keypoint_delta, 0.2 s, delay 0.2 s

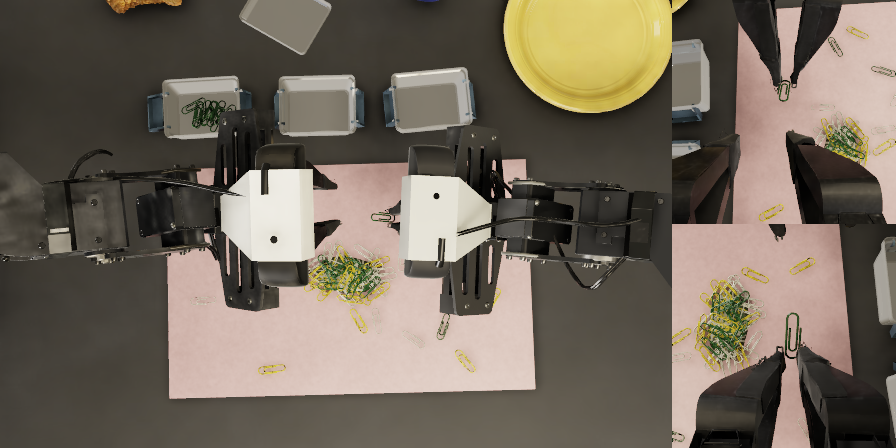R 45 728 54, -64 77 8, 4 -7 100, 7. L -18 682 61, 70 70 10, 2 12 -99, 25. Camera 862, -2 100 7, 100 2 0

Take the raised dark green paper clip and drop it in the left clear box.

R503493506486488510484485501 L516515498506495496507492504
